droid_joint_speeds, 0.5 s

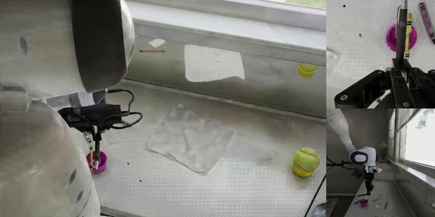R joints -1 -3 11 -153 0 150 0, 405 72 99, -1 -1 -100, -18 98 -1, 11. Camera -192 -139 873, 67 4 -74, 6 -100 0

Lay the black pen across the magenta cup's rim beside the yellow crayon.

[0.01, 0.14, -0.03, 0.01, -0.07, 0.13, 0.05, 1.00]
